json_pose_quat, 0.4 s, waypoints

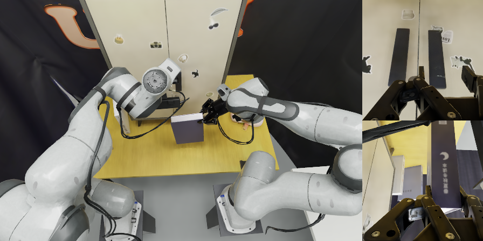R 359 -128 403, 0 70 -71, -100 0 0, 37. L 451 40 586, 63 0 -77, -1 100 -1, 57. Camera -154 -5 1313, 49 -3 -87, -7 -100 -1
{"right": {"position": [0.359, -0.128, 0.403], "rotation": [0.266, -0.653, 0.656, 0.268], "gripper": 0.037}, "left": {"position": [0.451, 0.040, 0.586], "rotation": [0.336, -0.007, 0.942, -0.004], "gripper": 0.057}}

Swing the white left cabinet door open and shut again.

{"right": {"rotation": [0.267, -0.654, 0.655, 0.268], "gripper": 0.000}, "left": {"position": [0.503, 0.040, 0.558], "rotation": [0.341, 0.013, 0.940, -0.002]}}
